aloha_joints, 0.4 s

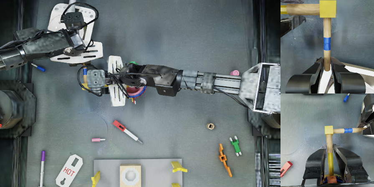R joints -12 30 -2 34 19 -44, 77 140 63, -5 71 -70, 100 8 1, 14. L joints 30 1 29 1 59 -67, 155 190 71, 1 1 -100, -8 100 1, 10. Camera 0 7 849, 7 0 -100, 0 -100 0
[0.519, 0.020, 0.498, 0.026, 1.033, -1.167, 0.17, -0.206, 0.530, -0.032, 0.594, 0.330, -0.760, 0.22]

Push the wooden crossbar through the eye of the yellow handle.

[0.483, 0.005, 0.513, 0.024, 1.035, -1.197, 0.00, -0.206, 0.530, -0.032, 0.594, 0.330, -0.760, 0.05]
